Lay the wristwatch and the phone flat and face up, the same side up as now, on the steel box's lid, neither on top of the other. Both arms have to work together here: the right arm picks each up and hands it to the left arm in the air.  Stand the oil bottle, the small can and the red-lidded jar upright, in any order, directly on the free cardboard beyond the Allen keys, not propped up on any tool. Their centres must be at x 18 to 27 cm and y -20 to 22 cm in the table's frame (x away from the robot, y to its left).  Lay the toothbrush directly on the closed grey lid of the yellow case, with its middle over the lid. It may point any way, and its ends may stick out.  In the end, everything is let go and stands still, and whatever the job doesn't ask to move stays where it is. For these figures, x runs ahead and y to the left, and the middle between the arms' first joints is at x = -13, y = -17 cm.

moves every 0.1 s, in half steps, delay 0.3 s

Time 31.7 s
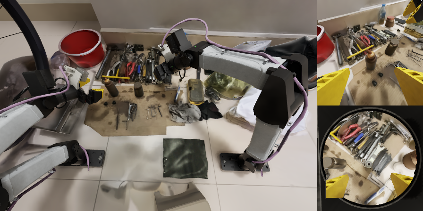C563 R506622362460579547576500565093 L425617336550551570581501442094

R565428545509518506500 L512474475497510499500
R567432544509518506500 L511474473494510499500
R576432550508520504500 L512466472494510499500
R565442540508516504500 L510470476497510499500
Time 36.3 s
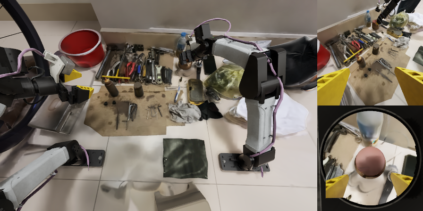C563 R544637400480580556594500534093 L430594323559557557570499429094

R491502528
R493498525
R495494521
R493494522
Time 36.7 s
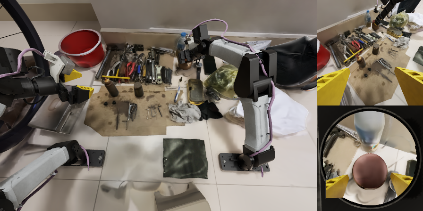C563 R543641405479579557594500534093 L430594323559557557570499429094

R494496519
R494498519
R494498519
R494494516
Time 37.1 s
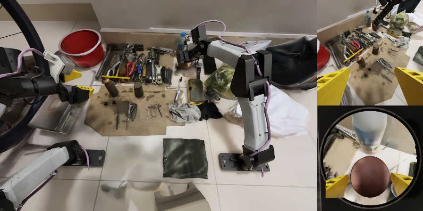C563 R542643407479579558594500534093 L430594323559557557570499429094

R496488512
R498486508
R498484508
R497486507
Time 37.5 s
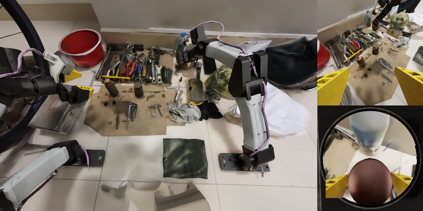C563 R541645408479579558594500534093 L430594323559557557570499429094

R497486507
R499488506
R499494503
hold
R502508496
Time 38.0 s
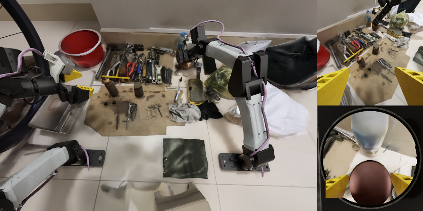C563 R541643409479578559594500534093 L430594323559557557570499429094

R502508496
R502504496
hold
hold
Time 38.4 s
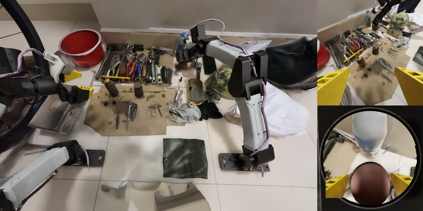C563 R541642410479578559594500534093 L430594323559557557570499429094

hold
R499500498498500501460
R499500498498500501460
R500500500500500500460
R502500499500502500460
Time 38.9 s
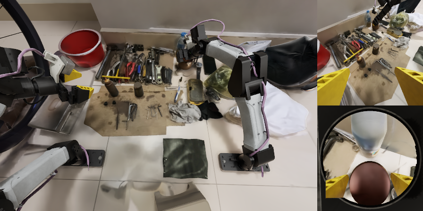C563 R541643410479578559594500534090 L430594323559557557570499429094

R502500499500502500460
hold
hold
hold
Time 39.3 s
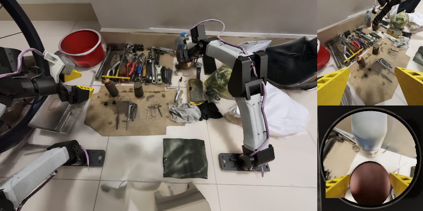C563 R541643410479578559594500534087 L430594323559557557570499429094

R498482494
R496464491
R497432485
R498402480
R501364473
R499328471507498503490
R495330486513498505490
R488338501523498508490
R470346489526494509490
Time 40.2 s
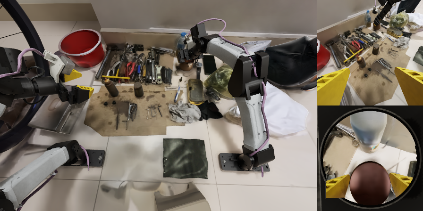C563 R543642405481583552594501533087 L430594323559557557570500429094

R456354467523490508490
R444358454523486508490
R447370466523488508490
R442384465524486510490
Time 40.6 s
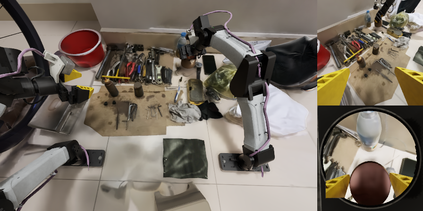C563 R543633402482584550594501534087 L430594323559557557570500429094

R438400460524484510490
R435410452521482510490
R421404453525480512490
R412394457530478516490
